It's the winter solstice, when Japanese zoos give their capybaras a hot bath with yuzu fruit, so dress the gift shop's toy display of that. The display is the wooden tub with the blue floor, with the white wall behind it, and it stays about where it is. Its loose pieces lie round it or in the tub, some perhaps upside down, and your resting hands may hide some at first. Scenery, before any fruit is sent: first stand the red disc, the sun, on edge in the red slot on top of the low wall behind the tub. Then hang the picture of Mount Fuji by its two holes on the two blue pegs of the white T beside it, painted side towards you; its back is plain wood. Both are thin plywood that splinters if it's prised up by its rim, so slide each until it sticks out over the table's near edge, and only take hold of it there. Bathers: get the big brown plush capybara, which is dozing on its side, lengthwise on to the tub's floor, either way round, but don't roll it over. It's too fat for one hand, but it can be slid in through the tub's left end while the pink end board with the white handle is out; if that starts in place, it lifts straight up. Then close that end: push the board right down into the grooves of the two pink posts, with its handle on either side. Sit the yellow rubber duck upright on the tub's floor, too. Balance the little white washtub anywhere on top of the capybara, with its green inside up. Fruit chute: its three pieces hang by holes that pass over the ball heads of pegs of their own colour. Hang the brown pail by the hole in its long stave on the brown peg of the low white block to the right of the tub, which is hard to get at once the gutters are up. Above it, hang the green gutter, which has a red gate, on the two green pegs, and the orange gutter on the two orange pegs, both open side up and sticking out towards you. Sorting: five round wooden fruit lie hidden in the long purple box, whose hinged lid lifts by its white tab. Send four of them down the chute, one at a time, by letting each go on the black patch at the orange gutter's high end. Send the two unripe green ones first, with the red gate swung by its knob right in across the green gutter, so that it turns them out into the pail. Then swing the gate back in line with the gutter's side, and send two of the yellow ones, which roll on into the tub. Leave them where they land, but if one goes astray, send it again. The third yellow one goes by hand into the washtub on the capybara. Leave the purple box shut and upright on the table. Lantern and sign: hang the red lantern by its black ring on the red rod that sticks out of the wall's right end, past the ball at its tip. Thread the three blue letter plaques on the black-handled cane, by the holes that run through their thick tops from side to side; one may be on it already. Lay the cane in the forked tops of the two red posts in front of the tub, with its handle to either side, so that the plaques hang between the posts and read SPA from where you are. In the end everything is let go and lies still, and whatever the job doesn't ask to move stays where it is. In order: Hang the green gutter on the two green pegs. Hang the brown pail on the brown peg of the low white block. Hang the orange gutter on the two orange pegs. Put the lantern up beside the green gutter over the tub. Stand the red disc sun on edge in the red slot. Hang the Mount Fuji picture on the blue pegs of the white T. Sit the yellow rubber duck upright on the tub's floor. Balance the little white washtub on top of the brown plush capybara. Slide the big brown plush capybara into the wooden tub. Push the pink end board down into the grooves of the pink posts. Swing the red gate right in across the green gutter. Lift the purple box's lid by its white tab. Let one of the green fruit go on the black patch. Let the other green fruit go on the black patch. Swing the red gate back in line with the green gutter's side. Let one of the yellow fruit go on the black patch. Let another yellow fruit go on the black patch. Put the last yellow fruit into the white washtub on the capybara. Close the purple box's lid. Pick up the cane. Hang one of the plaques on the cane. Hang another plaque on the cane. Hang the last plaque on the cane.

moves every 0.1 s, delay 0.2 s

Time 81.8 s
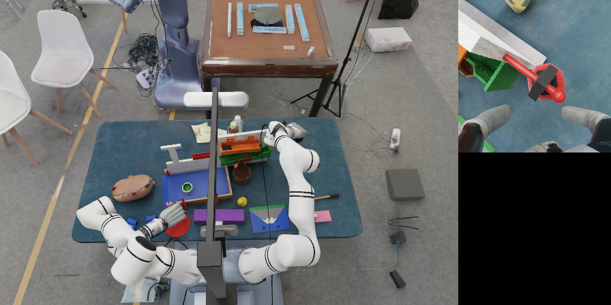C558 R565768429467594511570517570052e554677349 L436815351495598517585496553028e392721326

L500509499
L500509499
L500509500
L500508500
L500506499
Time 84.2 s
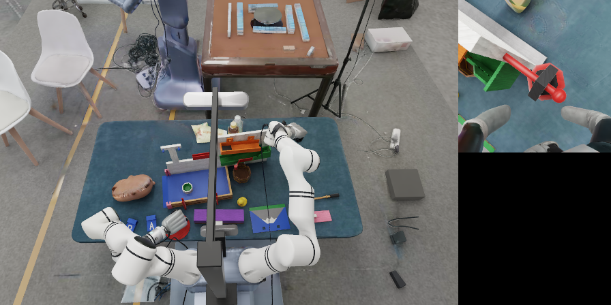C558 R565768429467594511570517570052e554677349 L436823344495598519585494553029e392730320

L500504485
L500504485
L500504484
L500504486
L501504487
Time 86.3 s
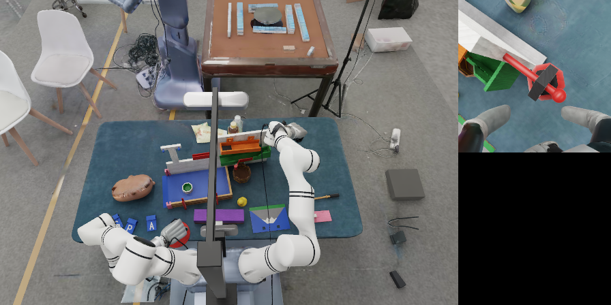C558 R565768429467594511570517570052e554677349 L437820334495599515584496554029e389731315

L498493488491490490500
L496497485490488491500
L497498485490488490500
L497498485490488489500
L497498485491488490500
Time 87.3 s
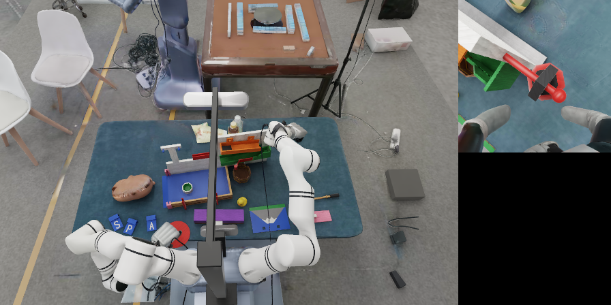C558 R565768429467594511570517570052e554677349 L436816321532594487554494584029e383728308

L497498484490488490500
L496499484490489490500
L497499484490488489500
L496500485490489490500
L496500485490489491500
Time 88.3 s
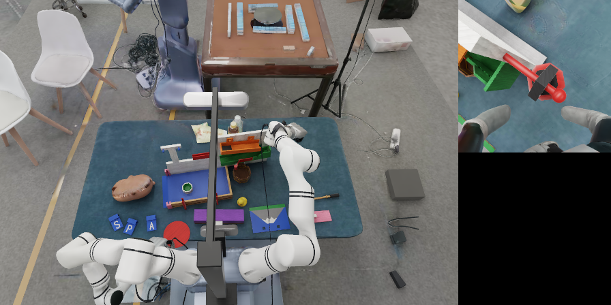C558 R565768429467594511570517570052e554677349 L435814305575563480512516598029e380728297

L496500485490489490500
L496502487490489490500
L496502489490489490500
L497503492489489490500
L497504494489489491500
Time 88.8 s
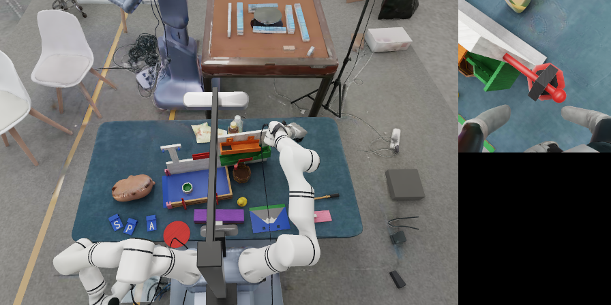C558 R565768429467594511570517570052e554677349 L434814300588545487498531595029e379728293

L497505498490489491500
L497505500490489490500
L497505503490489490500
L497506505490490490500
L498506506490490490500
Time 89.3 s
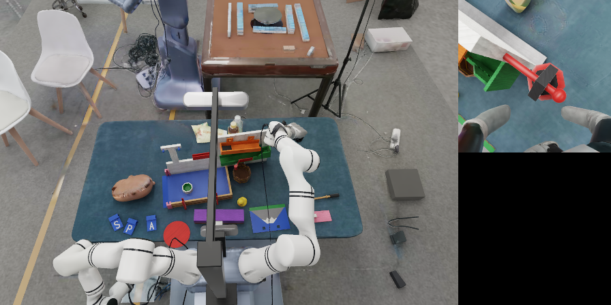C558 R565768429467594511570517570052e554677349 L433816299597526501486551585029e379728293

L498506506490489490500
L498506506491489490500
L498507506491490490500
L498507506490490490500
L498506506490490490500
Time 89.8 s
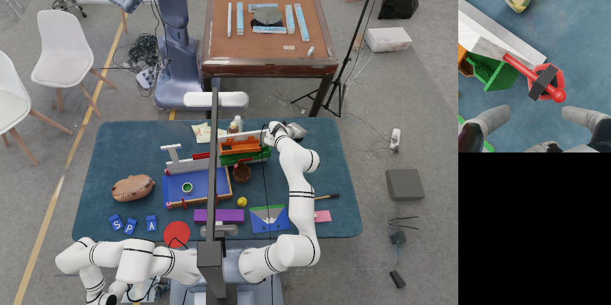C558 R565768429467594511570517570052e554677349 L432819302598507519481568571029e380729295

L499506506490490490500
L499506506490490490500
L499506506491490490500
L499506506491490490500
L500506506490490490500
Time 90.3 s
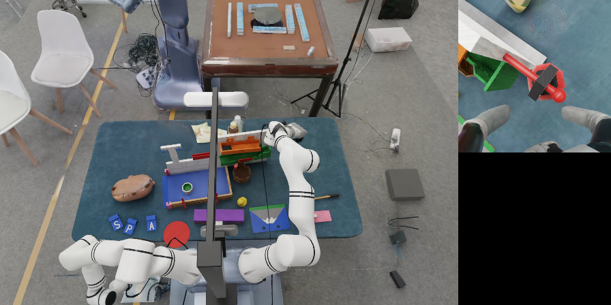C558 R565768429467594511570517570053e554677349 L430821306592494539483583552029e381731297

L499505505490490490500
L499505505490490489500
L499506504490490489500
L500506504491490490500
L500506504491491491500
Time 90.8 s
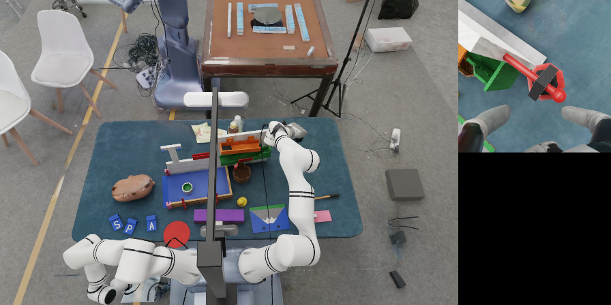C558 R565768429467594511570517570053e554677349 L429824309578485561492594533029e383733298

L500504502494495494500
L500503502495496494500
L499504503493492492500
L501503502494495494500
L501503502494495494500
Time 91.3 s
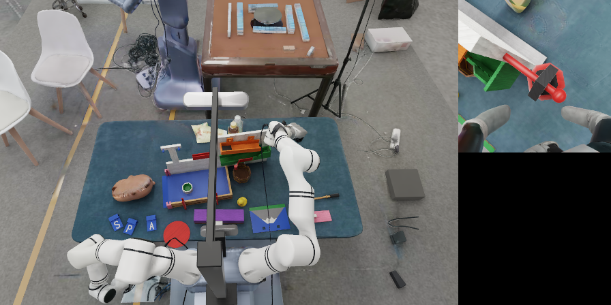C558 R565768429467594511570517570053e554677349 L429826312564484575503598518029e385736299

L500504504493493493500
L501502501496497496500
hold
hold
hold
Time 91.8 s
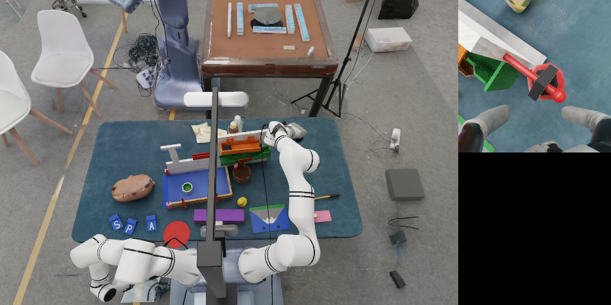C558 R565768429467594511570517570053e554677349 L429827313558485580509599512029e386737300

hold
L503499505
L506498510501500500500
L508497514
L509497514
L508497512
L506497510501499499500
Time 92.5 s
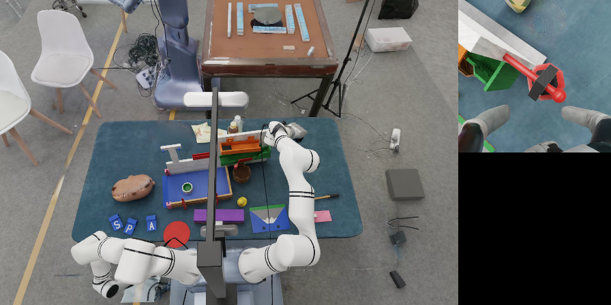C558 R565768429467594511570517570053e554677349 L432827317558484580509599513029e386736302

L503499506
L503499505
L504499506
L505498507
L505499507
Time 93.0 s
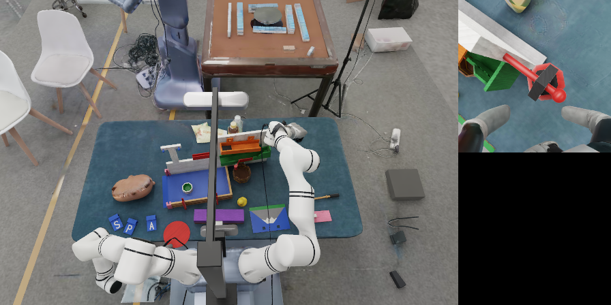C558 R565768429467594511570517570053e554677349 L434826320558483580510599513029e387735305

L504499507
L502499504500500500472
L501499502500500500472
hold
hold
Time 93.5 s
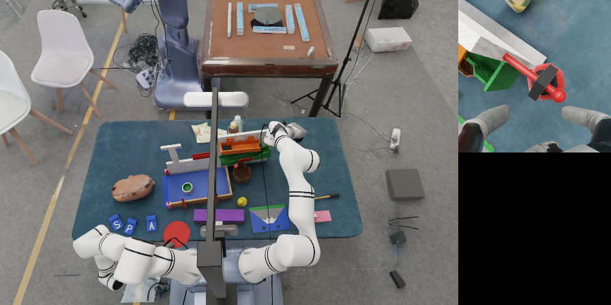C558 R565768429467594511570517570053e554677349 L435825322558483580510599513003e387734307

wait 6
L500496498
L500492497
L500482496500501500500
L500474495501501501500
L501469501502504503500
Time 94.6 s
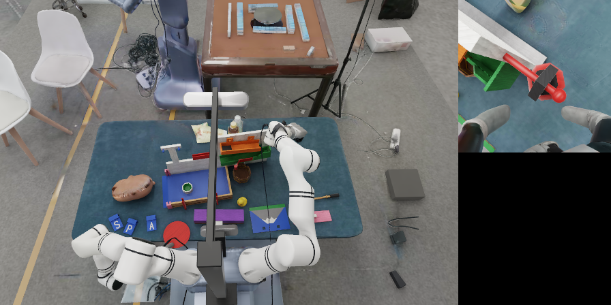C558 R565768429467594511570517570053e554677349 L436820321559483579509599514003e385729309

L502467507503506505500
L503465517505510508500
L504465521505512509500
L504465525506513510500
L505465524506513510500
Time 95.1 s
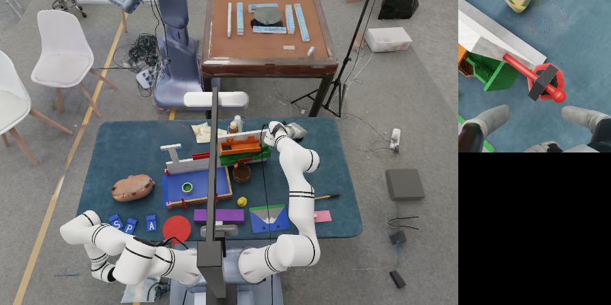C558 R565768429467594511570517570053e554677349 L437805326572485568501598520003e383714317

L505465524506513510500
L505465524506514510500
L504465524507514511500
L504465524507514511500
L505465524506514510500
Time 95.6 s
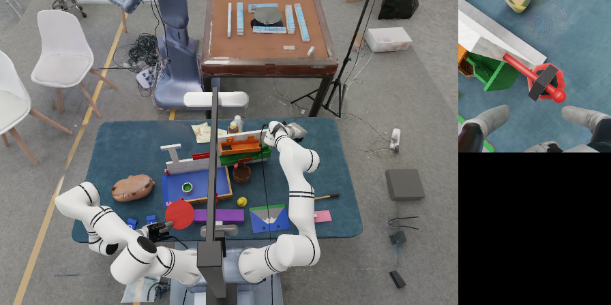C558 R565768429467594511570517570053e554677349 L440787338588494546490594533003e390688328

L505465524507515511500
L505465524507515511500
L505465524507514511500
L505466524508515511500
L504466524508515511500
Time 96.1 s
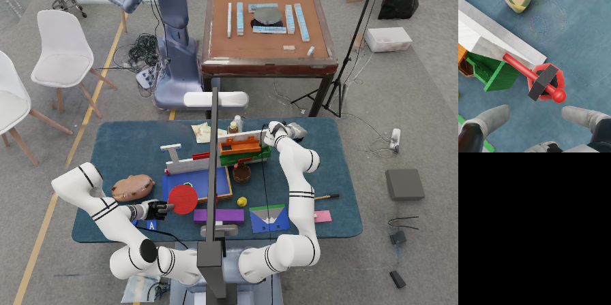C558 R565768429467594511570517570053e554677349 L443770351597507523483587547003e404661326

L503466525508516512500
L503467526508516513500
L503472527509516513500
L504476527509515513500
L505482528508513513500
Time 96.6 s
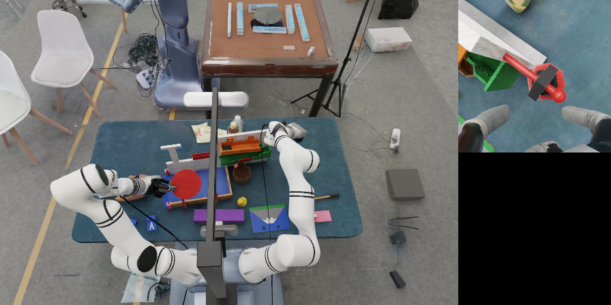C558 R565768429467594511570517570053e554677349 L446752365596526498481575563003e419645317

L506487528508513514500
L506494530508512514500
L506499532508511514500
L506505533509510514500
L507509533509510514500
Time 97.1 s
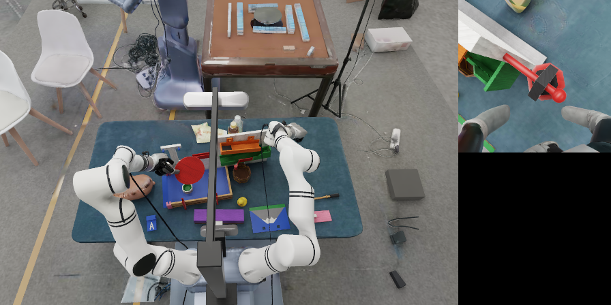C558 R565768429467594511570517570053e554677349 L448747378587547485479562576003e432644318

L508511534509509514500
L508512534509509515500
L509512534510509515500
L508512535510509514500
L508513535509509514500
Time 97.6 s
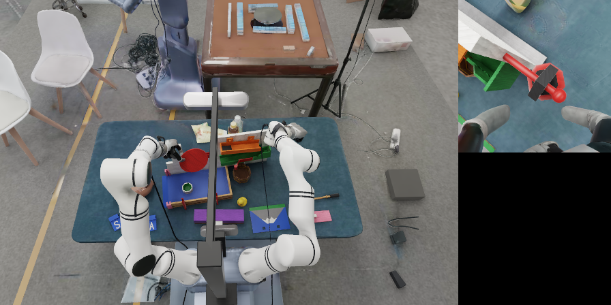C558 R565768429467594511570517570053e554677349 L452753395568571481480543588003e442649325

L506513533508508514500
L505508520505505508500
L503507517505504507500
L502508519505505508500
L504508518505505508500
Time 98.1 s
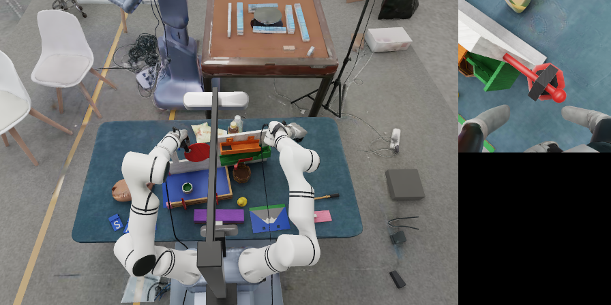C558 R565768429467594511570517570053e554677349 L455758409549585484485527595003e450656331

L502506514504503506500
L501505512503502505500
L500504510502502504500
L500503509502502503500
L500503509502502503500
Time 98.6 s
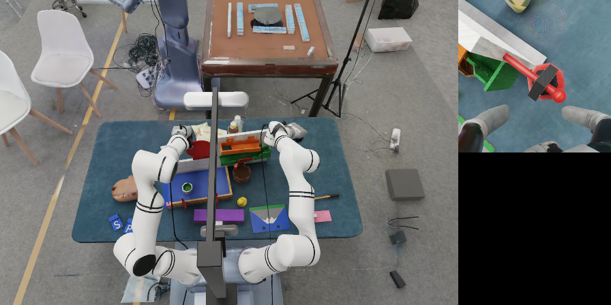C558 R565768429467594511570517570053e554677349 L457760415541590486488521597003e453660334

L500504508502502503500
L500504507502502503500
L500503507502501503500
L500502504
hold
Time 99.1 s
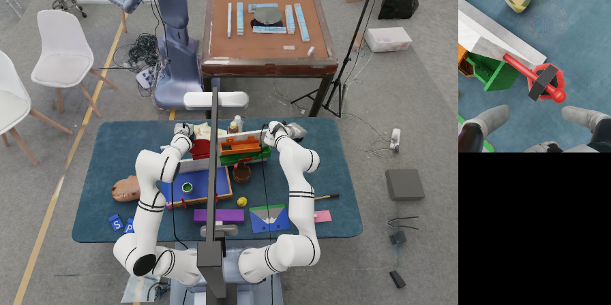C558 R565768429467594511570517570053e554677349 L457761419536593488490517598003e454663335

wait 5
L500502500
L500503499500500499500
L499506499501499498500
L497507500501498497500
L498506499501498497500
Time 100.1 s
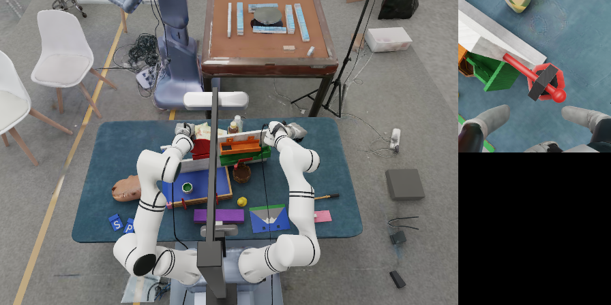C558 R565768429467594511570517570053e554677349 L457763419537592489490515598003e453664336

L499505499
L499507499
L499508500
L499508499
L499507500
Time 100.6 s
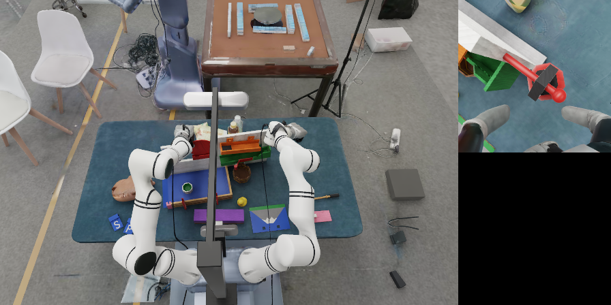C558 R565768429467594511570517570053e554677349 L457765419539592490489515598003e448665338

L499508500
L499509500
L500509499
L500507499
L500507499
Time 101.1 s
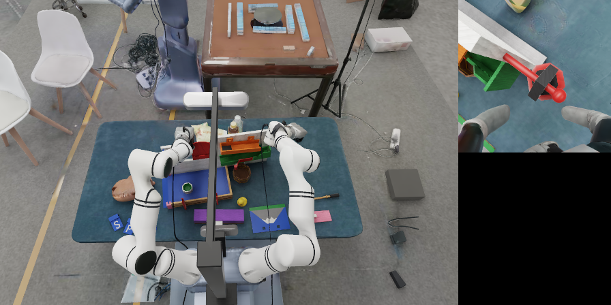C558 R565768429467594511570517570053e554677349 L457769419539592491489514598003e447667340

L500508499
L500500500
L500500500
hold
hold
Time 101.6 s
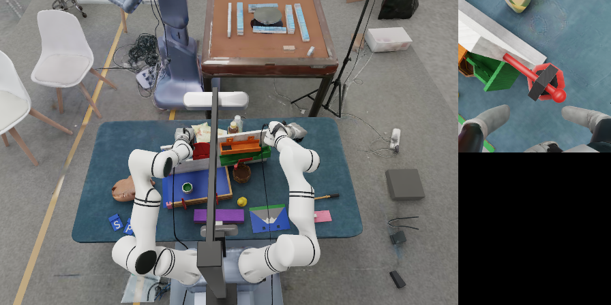C558 R565768429467594511570517570053e554677349 L457770420539592491489515598003e447668341

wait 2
L500502500
L500503500
L500505499
L500506499
L500507499
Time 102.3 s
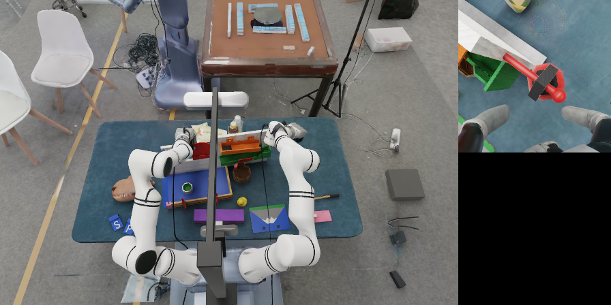C558 R565768429467594511570517570053e554677349 L457771420539592491489515598003e446669341

L500507498
L500505498
L500500500
L500500500500500500500
hold
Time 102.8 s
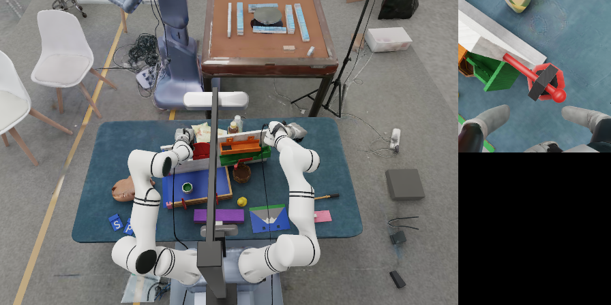C558 R565768429467594511570517570053e554677349 L457772420539592491489514598003e446670342

L500500499
L500499498
hold
hold
hold
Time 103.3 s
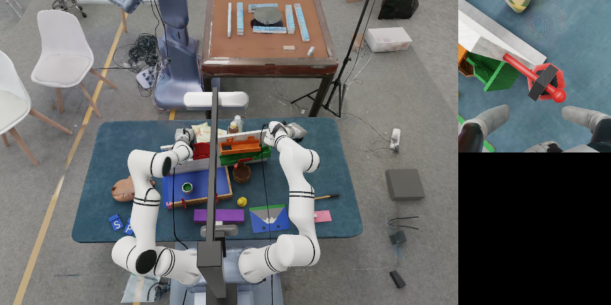C558 R565768429467594511570517570053e554677349 L457772420539592492489514598003e445670342

hold
L500500500500500500523
L500500500500500500523
L500500500500500500514
L500499500500500500505
hold
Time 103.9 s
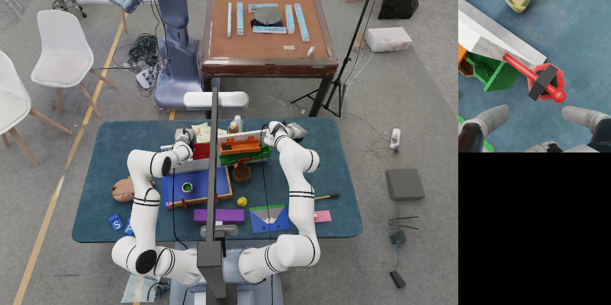C558 R565768429467594511570517570053e554676348 L457772420539592492489514598016e445669342

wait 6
R498504494501499500500 L499497501
R496507488501497500500 L499493501
R494513478500493499477 L497487501
R493516472501492499477 L497483501
R493517471500491498489 L496484501
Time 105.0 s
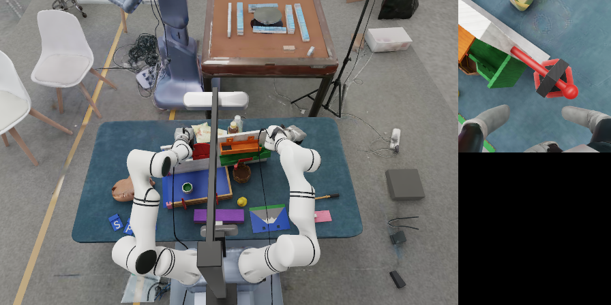C558 R564770425466593512568515572049e554674348 L456769420539592491489514598017e445667341

R493517471500491498500 L497486501
R492517470501491499500 L497487500
R493519467501490498500 L498486500
R498512480500494498500 L499492500
R497512480500494498500 L499498500
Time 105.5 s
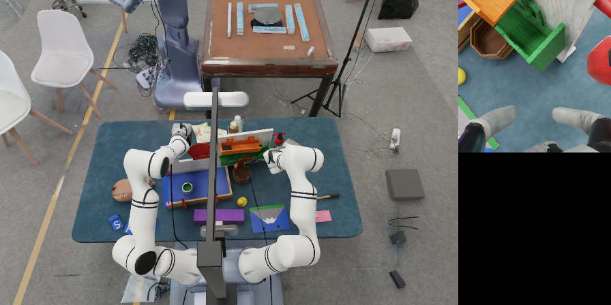C558 R559779410465593510557513581035e555672346 L455761420539592492489514598017e446663338

R494514475502493499500
R492521465500491499500
R496513479500495499500
R495512481500495499500
R493514476502493500500
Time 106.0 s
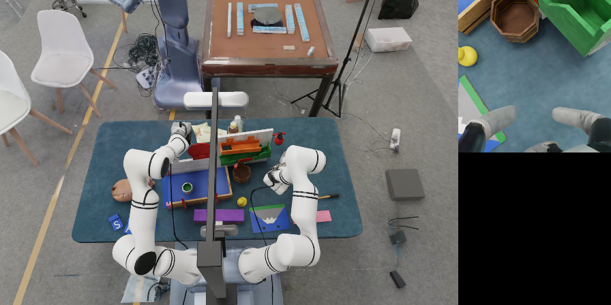C558 R557786398465594508547510587035e558678348 L455760421539592492489514598017e446662337

R492520466501491499500e510528506
R497512479500495499500
R495512481501495500500
R492514477503493500500
R492521465501492499500
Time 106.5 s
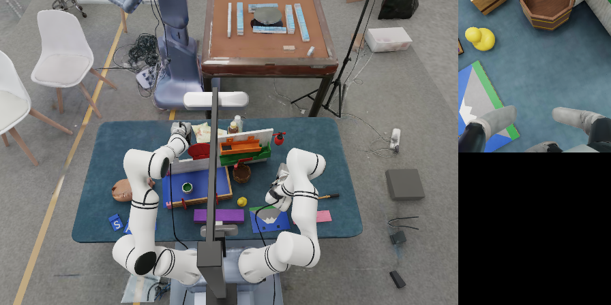C558 R554793386465593507537507593035e560688350 L454761420539592492489514598017e446662337

R496512480500495499500
R496511480500495499500
R494514476502493500500
R492520466501492500500
R496512480501496499500
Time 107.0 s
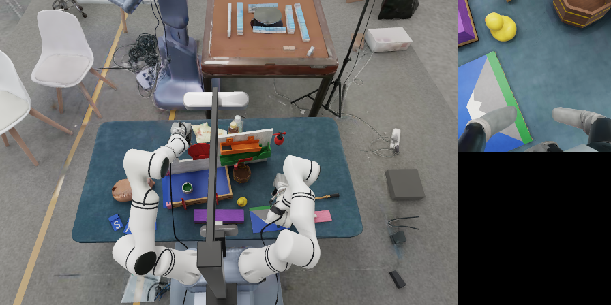C558 R551800375465594505527506596035e560701351 L454761420539592492489514598017e446662337

R495513481501496500500
R494516477502494500500
R494520473501493500500
R496518482501495500500
R497518488501497499500
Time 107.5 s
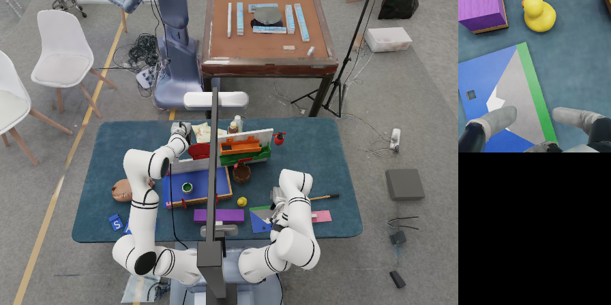C558 R548808362465594503517503598035e559718348 L454761420539592492489514598017e446662337

R498516491501498500500
R498513493500498500500e506514492
R500507496e506507495
R499506498
R499507499
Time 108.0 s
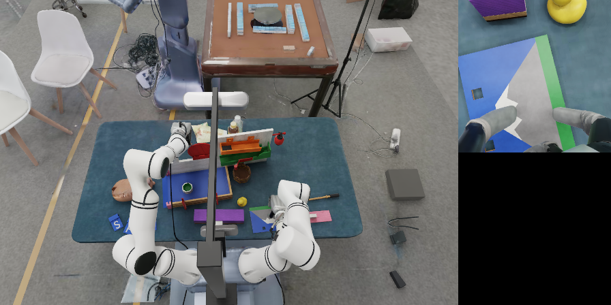C558 R547815358466594502513502599035e560728344 L454761420539592492489514598017e446662337

R500509499
R500509499
R500508499
R500508499
R500505499
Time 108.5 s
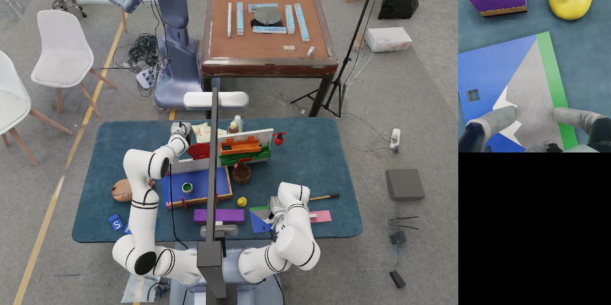C558 R547818358465594502513502599035e560730343 L454761420539592492489514598017e446662337

R499502499
Re505502498
Re505502498
hold
hold
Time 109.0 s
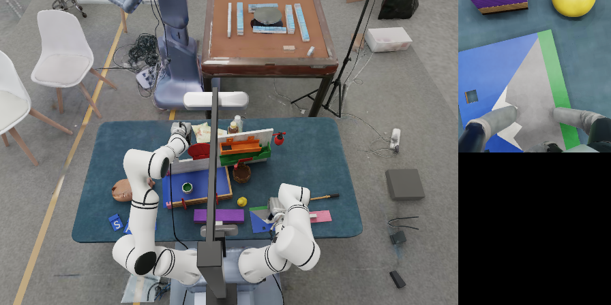C558 R547820358465594502513502599035e560731342 L454761420539592492489514598017e446662337

hold
R500502500
R500503500
R500505499
R500507499
R500508498
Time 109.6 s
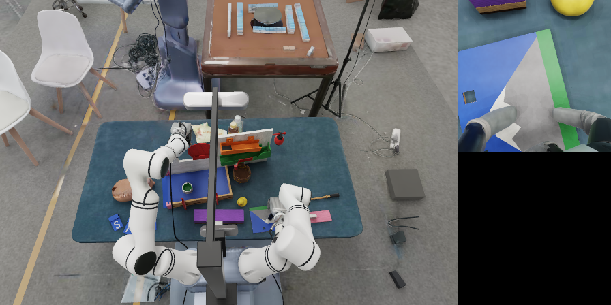C558 R547821358465594502513502599035e561731342 L454761420539592492489514598017e446662337

R500508497
R500505491
R501504485e509511490
R501504479e511512488
R500504477
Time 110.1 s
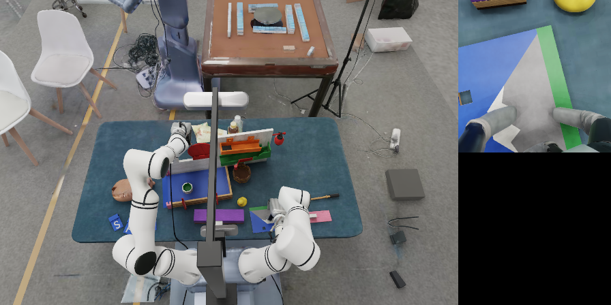C558 R547822357465594504513500599035e561734340 L454761420539592492489514598017e446662337

R500504477
R500504478
R500504478
R500504477e513511484
R500504477e517511483
